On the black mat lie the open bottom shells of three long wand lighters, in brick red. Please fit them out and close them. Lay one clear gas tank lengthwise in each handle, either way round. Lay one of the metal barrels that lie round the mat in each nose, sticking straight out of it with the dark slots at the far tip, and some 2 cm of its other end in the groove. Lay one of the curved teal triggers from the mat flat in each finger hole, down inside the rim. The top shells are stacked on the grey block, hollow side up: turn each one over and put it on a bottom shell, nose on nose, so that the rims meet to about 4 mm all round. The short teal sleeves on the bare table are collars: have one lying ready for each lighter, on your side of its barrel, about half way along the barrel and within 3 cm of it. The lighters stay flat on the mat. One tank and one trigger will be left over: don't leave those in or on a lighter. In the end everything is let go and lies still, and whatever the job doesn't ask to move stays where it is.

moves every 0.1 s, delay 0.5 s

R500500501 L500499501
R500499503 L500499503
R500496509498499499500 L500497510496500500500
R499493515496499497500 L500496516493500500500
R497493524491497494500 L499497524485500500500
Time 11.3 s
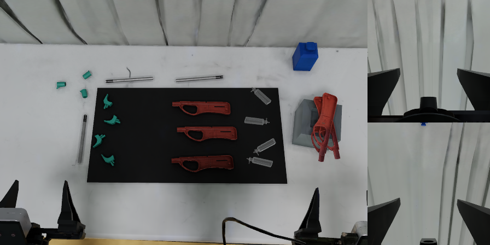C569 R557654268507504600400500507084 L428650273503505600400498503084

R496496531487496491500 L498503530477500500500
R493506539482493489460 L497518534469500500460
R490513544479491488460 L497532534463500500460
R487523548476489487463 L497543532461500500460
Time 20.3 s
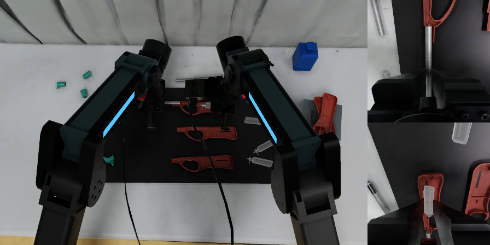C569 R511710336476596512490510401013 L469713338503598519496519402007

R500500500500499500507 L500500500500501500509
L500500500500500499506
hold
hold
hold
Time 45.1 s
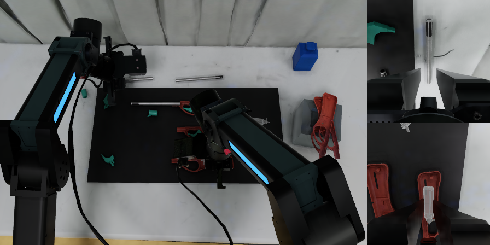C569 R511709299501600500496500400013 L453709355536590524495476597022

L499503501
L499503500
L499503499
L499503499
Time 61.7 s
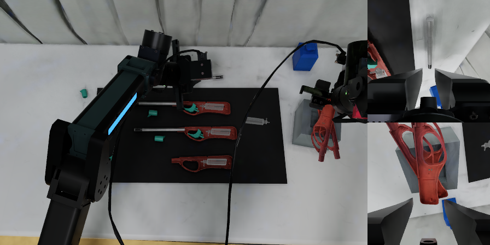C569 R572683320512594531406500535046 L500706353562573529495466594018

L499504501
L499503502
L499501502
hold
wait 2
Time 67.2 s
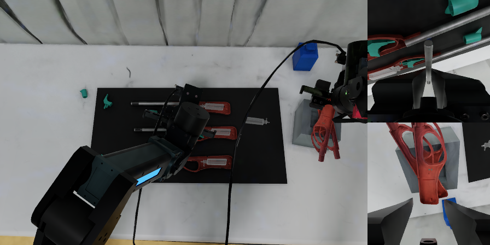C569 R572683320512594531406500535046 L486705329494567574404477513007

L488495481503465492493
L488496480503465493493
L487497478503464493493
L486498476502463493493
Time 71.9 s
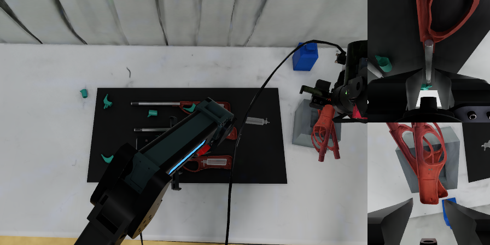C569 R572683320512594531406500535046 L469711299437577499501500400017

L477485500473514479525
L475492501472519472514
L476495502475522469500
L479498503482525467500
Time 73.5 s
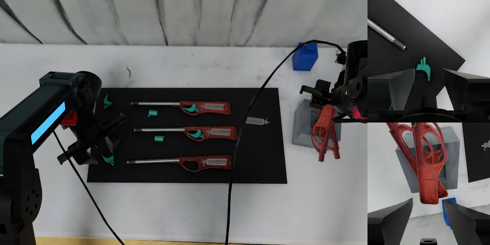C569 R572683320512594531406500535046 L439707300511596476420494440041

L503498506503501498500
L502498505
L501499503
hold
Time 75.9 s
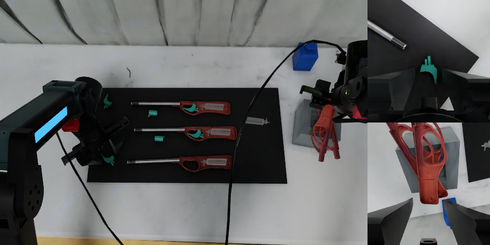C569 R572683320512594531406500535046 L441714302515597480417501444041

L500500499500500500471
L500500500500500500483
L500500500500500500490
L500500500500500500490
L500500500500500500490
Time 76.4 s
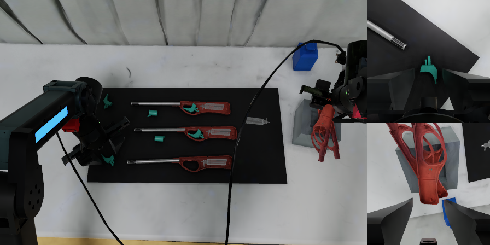C569 R572683320512594531406500535046 L441714302515597479417501444035

L500498500
L500497500
L501489500
L503482500
L524475499501494500490
L545472497500488500490
L564480496499483499490
L571489495499479499490
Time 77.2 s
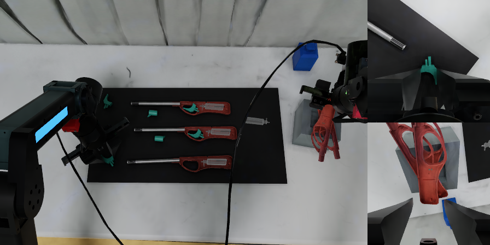C569 R572683321512594531406500535046 L441714302515597479417501444023

L572497496499477500490
L572500498500477500490
L564508499500479500490
L557514498500481500490
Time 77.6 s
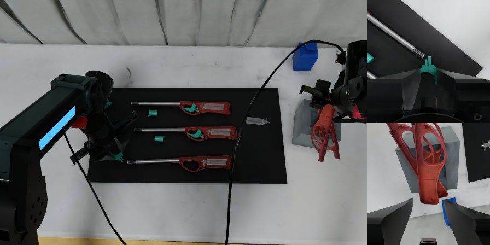C569 R572683321512594531406500535046 L451705301516597482422501438023

L535514500500486501490
L518512502500491501490
L503507503500495501490
L500504502
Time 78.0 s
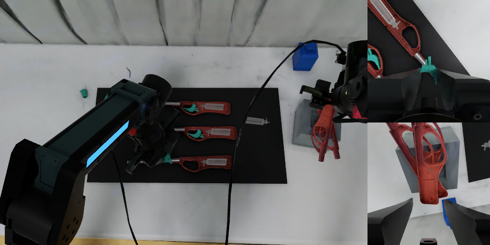C569 R572683321512594531406500535046 L480704299521597485438502421023

L499501501
hold
hold
hold
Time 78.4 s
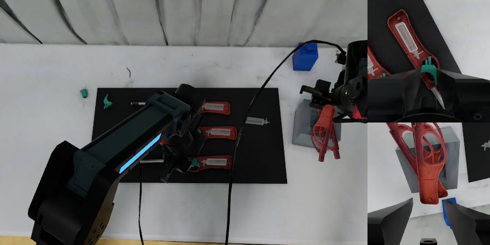C569 R572683321512594531406500535046 L492709297523597488450501413023

hold
hold
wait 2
L500505501500498500490
L500509501500497500490
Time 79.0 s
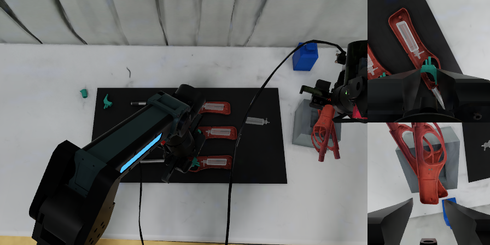C569 R572683321512594531406500535046 L492709298523597488451501413023

L500510500
L500508500
L500504501
hold
hold
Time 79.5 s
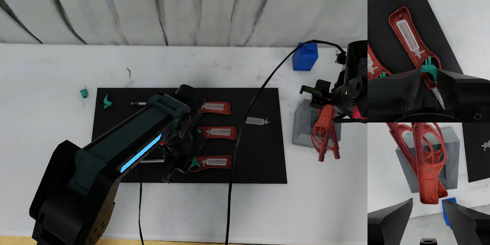C569 R572683321512594531406500535046 L492710298523597489452501412023

hold
L499501500500500500514
L500500500500500500507
hold
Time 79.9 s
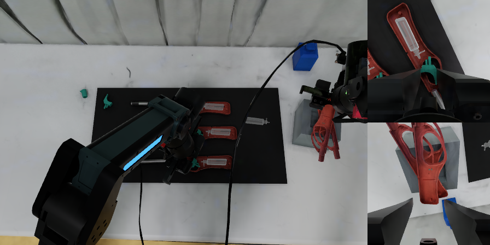C569 R572683321512594531406500535046 L492712298523597489453501411023

hold
hold
hold
hold
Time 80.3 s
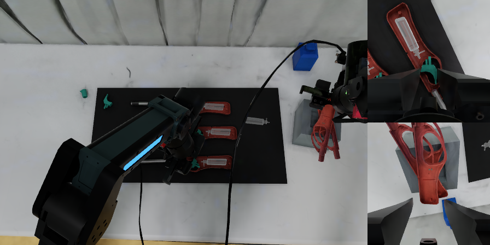C569 R572683321512594531406500535046 L492712298523597489453501411028

L499498500
L499497500
L498489501
L496482503
L477476516504506502500
L459475527507513505500
L441481537510519509504
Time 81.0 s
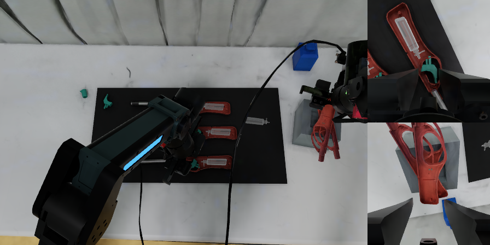C569 R572683321512594531406500535046 L492712298523597489453501411030

L435487539511524510500
L433494540511526511500
L433498541511526511500
L434502541511525510500
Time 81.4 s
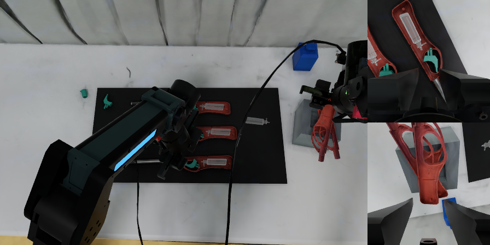C569 R572683321512594531406500535046 L487706302521597491450502413030

L435502542511525510500
L436504544512525510500
L437506545512525510500
L443509542511523508500
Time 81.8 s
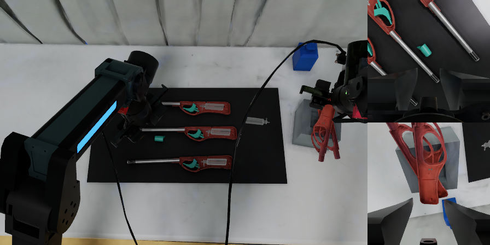C569 R572683321512594531406500535046 L463701318508600501429507429033

L448511538510521508500
L469511526507515505500
L486510516504510503500
L497505509503505501500
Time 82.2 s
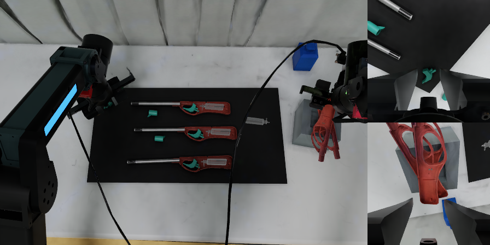C569 R572683321512594531406500535046 L435703336497599515410504456033

L502501506502503500500
L503499505
L503499504
L501500503
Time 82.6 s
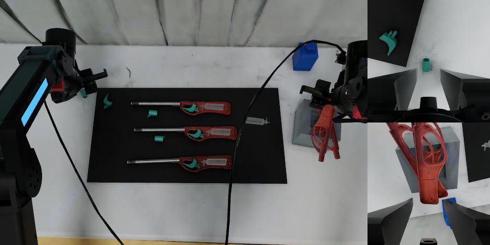C569 R572683321512594531406500535046 L420707345494597523404500471033

L502501503
L502500503
L501500502
L501499502
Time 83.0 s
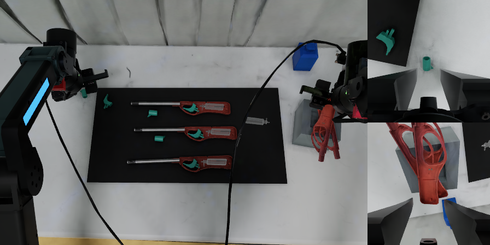C569 R572683321512594531406500535046 L420708346494597524403500475033

L501500501
hold
hold
hold
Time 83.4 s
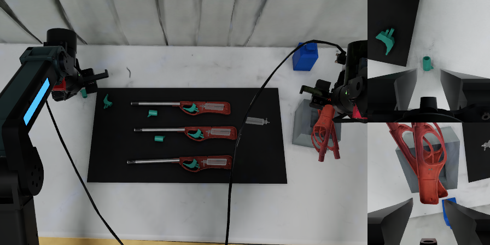C569 R572683321512594531406500535046 L421708347494597524403500475033

L501507500
L500513500
L500517499
L500516499
L500509500
L500505501
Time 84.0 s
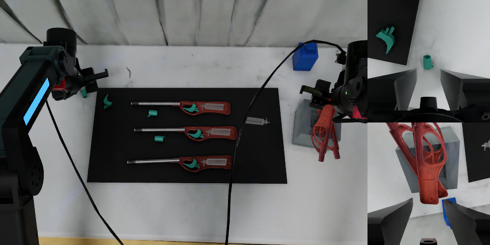C569 R572683321512594531406500535046 L421708347494597525403500475033

hold
hold
hold
hold
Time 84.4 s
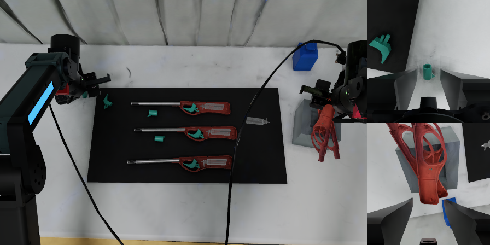C569 R572683321512594531406500535046 L421714347494597525403500475033

L500500500501500499474
L500500500501500499474
L500500499500500500486
L500500499499500500493
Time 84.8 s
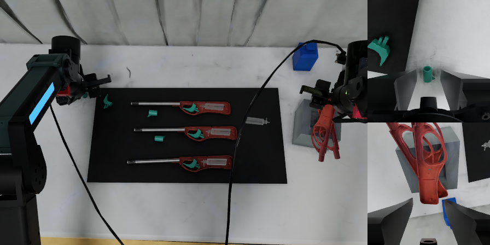C569 R572683321512594531406500535046 L421714347494597525403500475033

L500500499499500500493
L500500499500500500493
L500498500
L500496500
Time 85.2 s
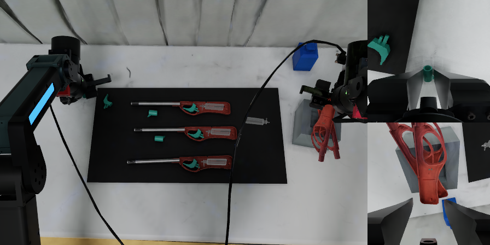C569 R572683321512594531406500535046 L421714347494596526403500476015

L501489498
L502481497
L515475485500515500490
L528475473500529500490
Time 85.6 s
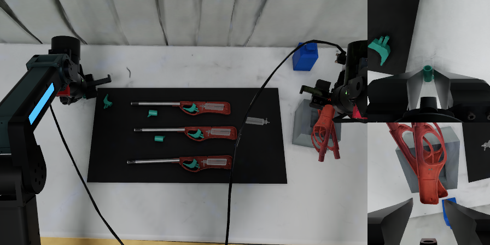C569 R572683321512594531406500535046 L421714347494597525403500476015

L537482466501541500490
L542488465502547500490
L543494462502549500490
L544496461502550500490
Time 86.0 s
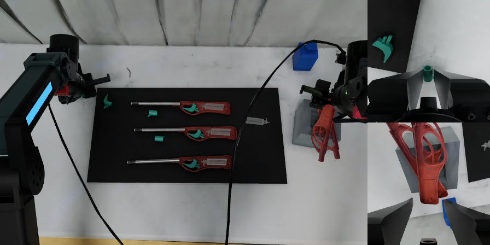C569 R572683321512594531406500535046 L422710344495597525402500480015

L543498460502550500490
L545500458502550499490
L546502457502550499490
L545504456502550499490
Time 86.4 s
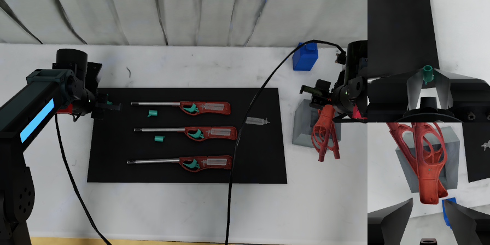C569 R572683321512594531406500535046 L438705328509597522406501535015

L542508459501546498490
L538510463501542498490
L525510476501528498490
L515510487501515498490
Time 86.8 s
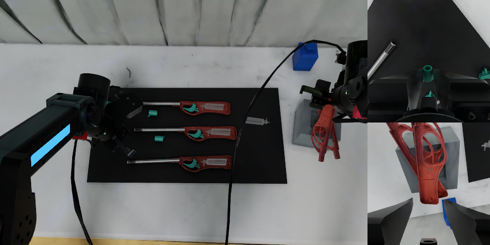C569 R572683321512594531406500535046 L453706312520597513438502579015

L505506496500506499490
L504501498
L502498499
L502499498
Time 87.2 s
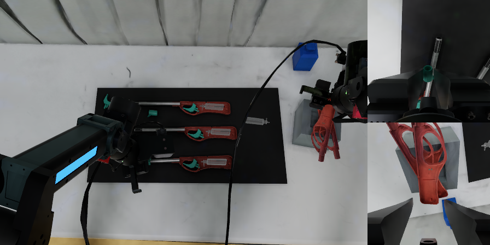C569 R572683321512594531406500535046 L468710295525597500493502600015

L502499498
L502499498
L502499498
L501499499
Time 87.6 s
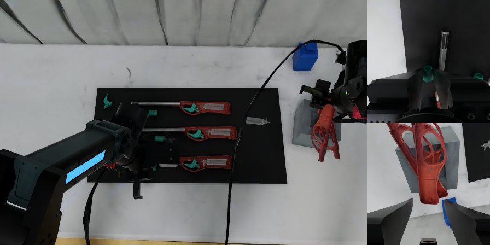C569 R572683321512594531406500535046 L469712294525597500498501600015

hold
hold
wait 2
L500499500501500500514
L500500500501500500509
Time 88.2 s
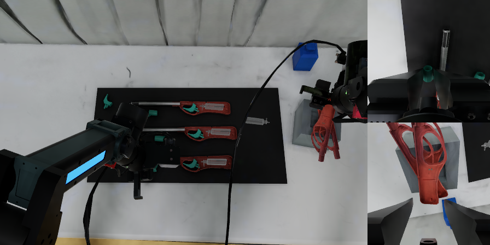C569 R572683321512594531406500535046 L470712293526597499498502600015

L500500501500500500505
hold
hold
L499501498
L500500498
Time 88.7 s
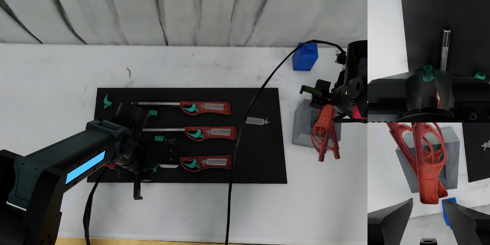C569 R572683321512594531406500535046 L470712293526597499498502600021

L500498499
L500489503
L500481508501499501500
L500478533503498506505
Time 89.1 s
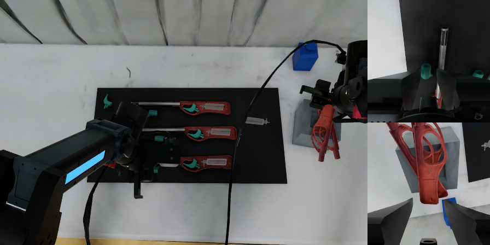C569 R572683321512594531406500535046 L470712294526597499498501600024

L498480555504498513505
L496490562505497516500
L494498556503497516500
L494505546502497514500
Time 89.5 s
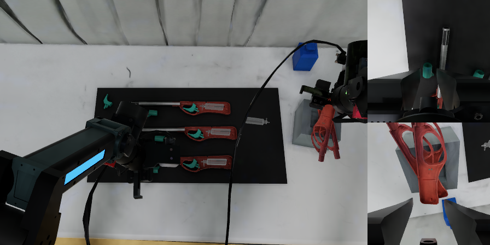C569 R572683321512594531406500535046 L470710294526597499498502600024

L494507539502497512500
L495509523500498508500
L496510512499499505500
L497506504499499503500
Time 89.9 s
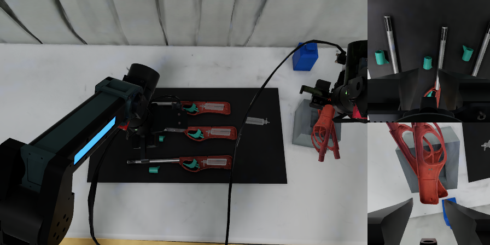C569 R572683321512594531406500535046 L471704319511599507497493600027

L497503501
L497501500
L498501501
L498500502
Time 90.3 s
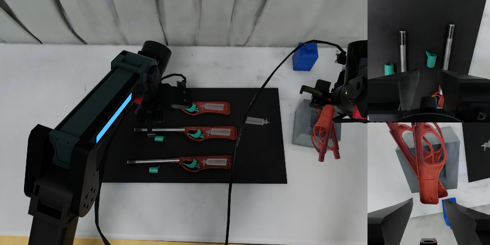C569 R572683321512594531406500535046 L471707330501600509496491600027

L498500502
hold
hold
hold
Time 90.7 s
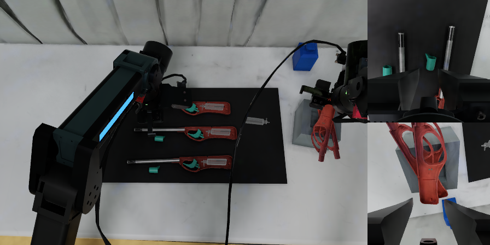C569 R572683321512594531406500535046 L470708330500600508496492600027

hold
hold
L500506501
L500513501
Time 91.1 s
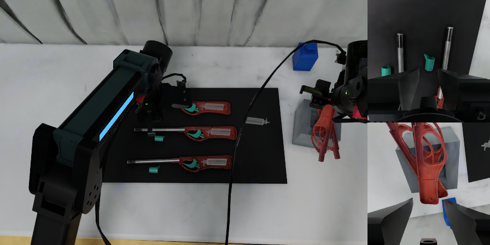C569 R572683321512594531406500535046 L470707330500600509496491600027

L499516502
L500515502
L500510502
L500506501
L500502501
hold
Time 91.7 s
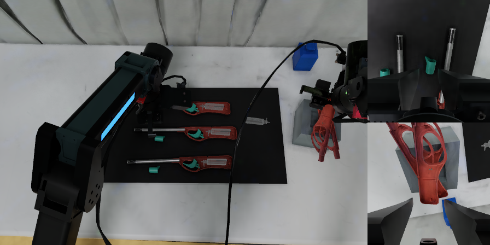C569 R572683321512594531406500535046 L470711330499600508496492600027

hold
hold
L500501500501500500479
L500501500500500500479
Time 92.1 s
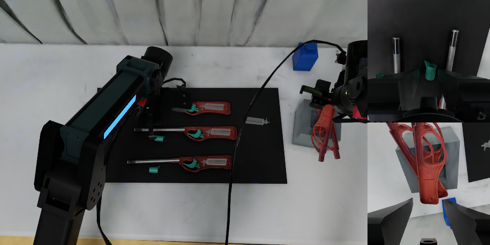C569 R572683321512594531406500535046 L470714331499600508495492600027

L501500501501500500490
L501499501501500500492
L500499500500500500492
L500499500500500500492
R499501497 L500498499
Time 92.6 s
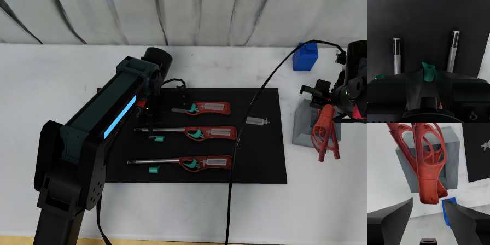C569 R572683321512594531406500535046 L469714330499600508495492600016

R498502494 L501497500
R497506494 L501491499
R497510495 L501486499
R498513498 L502489502500505500490
R499514500 L504496506500510500490
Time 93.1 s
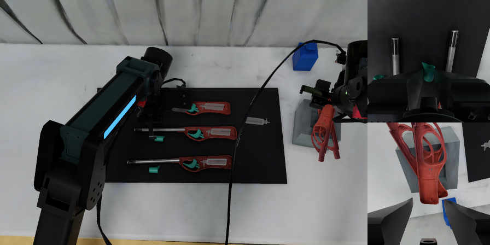C569 R572683320512594531406500535046 L470714331499600509495491599016

R500510502 L503505504499508500490
R500508501 L502511499498505500490
R499505500 L501508498
R499504499 L501503499
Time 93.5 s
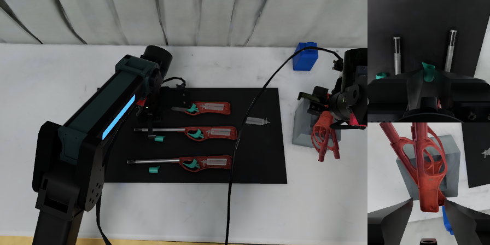C569 R571686318512594531406500535046 L470712331499600509496491599016

R500503499
R500503500
R500503500
R500503500
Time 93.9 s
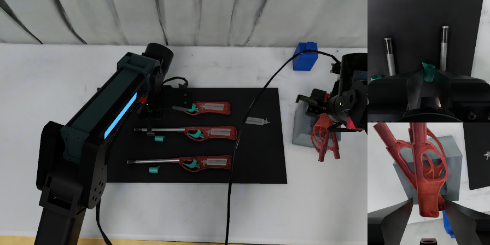C569 R571689318512594532406500535046 L470713332499600509503491600016

hold
hold
hold
hold
R500494499
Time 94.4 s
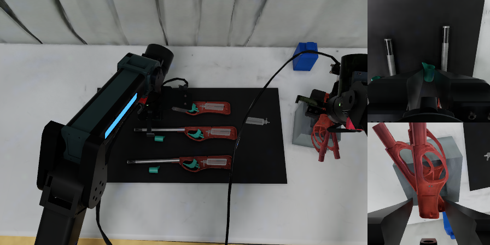C569 R571689318512594532406500535046 L470713332499600509504491600016

R500487499
R500483499
R500480500
R500486500
R500491499
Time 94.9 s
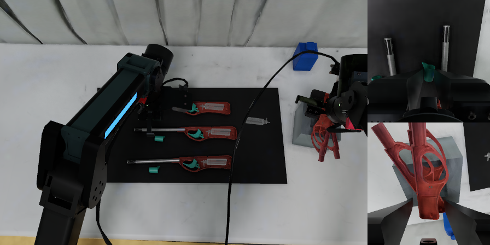C569 R571690318512594532406500535046 L470713332500600509504491600016

R500495499
R500495500
R500495500
R500495500
